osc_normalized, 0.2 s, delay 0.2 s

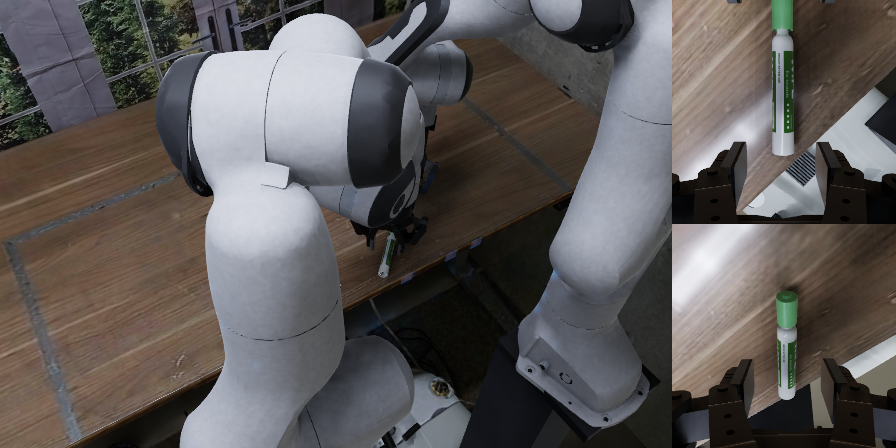R 367 -172 87, -31 34 -89, -73 -69 -1, 40. L 297 -97 85, 6 -6 -100, -73 -68 0, 40. Camera -271 384 1019, 54 -35 -77, -55 -84 0

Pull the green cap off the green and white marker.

[0.000, 0.000, 0.000, 0.000, 0.000, 0.000, 0.07, 0.000, 0.000, 0.000, 0.000, 0.000, 0.000, 0.07]
